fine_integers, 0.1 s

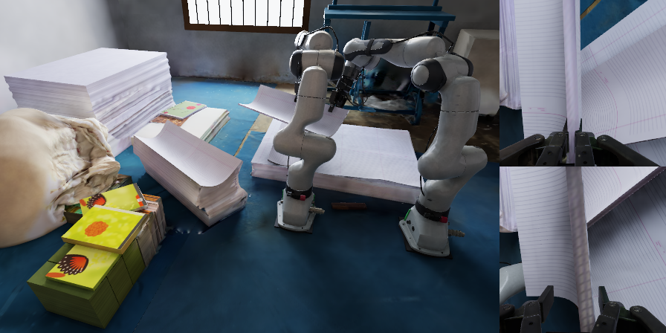R 403 162 338, -45 26 -85, 73 -45 -52, 56. L 518 360 342, -46 27 -85, 73 -43 -53, 8. Camera -1055 219 938, 80 21 -56, 25 -97 -1
40294,16192,33847,-23095,-12942,3871,5588,51814,36010,34162,-22840,-13043,3787,775

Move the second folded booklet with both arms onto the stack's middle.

39898,15997,34258,-22907,-13053,3743,5552,51572,36121,34253,-22854,-13043,3754,13
